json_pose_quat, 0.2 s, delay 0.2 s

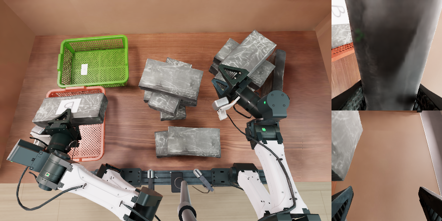R 314 -132 350, 70 71 4, -5 0 100, 87. L 196 360 283, 90 3 -44, 44 7 90, 48. Camera 15 26 913, 31 2 -95, 0 -100 -2
{"right": {"position": [0.314, -0.132, 0.350], "rotation": [0.285, 0.249, 0.647, 0.661], "gripper": 0.087}, "left": {"position": [0.196, 0.360, 0.283], "rotation": [0.381, 0.572, 0.626, 0.369], "gripper": 0.048}}

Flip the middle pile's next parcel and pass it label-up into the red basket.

{"right": {"position": [0.305, -0.151, 0.294], "rotation": [0.211, 0.213, 0.675, 0.674], "gripper": 0.088}, "left": {"position": [0.171, 0.389, 0.249], "rotation": [0.371, 0.595, 0.610, 0.367], "gripper": 0.004}}
